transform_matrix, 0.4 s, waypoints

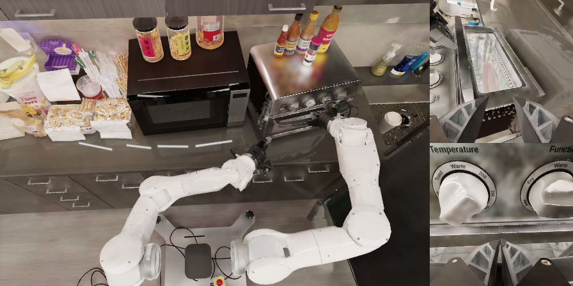R 557 -502 232, 78 13 -62, 18 -98 1, 0. L 445 -302 185, 68 -62 -39, -29 26 -92, 32. Camera -48 -46 1143, 46 -3 -89, -4 -100 1
right matrix: 0.607 0.176 0.775 0.557 0.114 -0.984 0.134 -0.502 0.787 0.007 -0.618 0.232; gripper: 0.000
left matrix: -0.673 -0.287 0.681 0.445 -0.739 0.265 -0.619 -0.302 -0.003 -0.921 -0.391 0.185; gripper: 0.032

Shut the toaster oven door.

right matrix: 0.611 0.180 0.771 0.498 0.119 -0.984 0.135 -0.512 0.783 0.010 -0.622 0.283; gripper: 0.046
left gripper: 0.033
